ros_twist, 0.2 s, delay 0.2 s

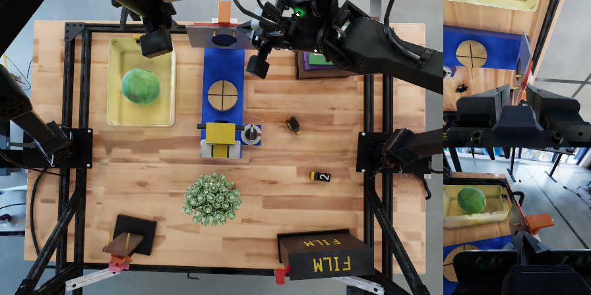R 264 -36 216, 36 77 -53, 93 -30 19, 0. L 260 108 263, 13 -34 -93, 98 15 9, 19. Camera -14 -5 737, 3 2 -100, 2 -100 -2

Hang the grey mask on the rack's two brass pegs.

right_twist: {linear: {x: 0.000, y: 0.000, z: 0.000}, angular: {x: 0.00, y: 0.00, z: 0.00}}
right_gripper: {position: 0.000}
left_twist: {linear: {x: 0.034, y: 0.004, z: -0.047}, angular: {x: 0.08, y: 0.04, z: -0.07}}
left_gripper: {position: 0.018}
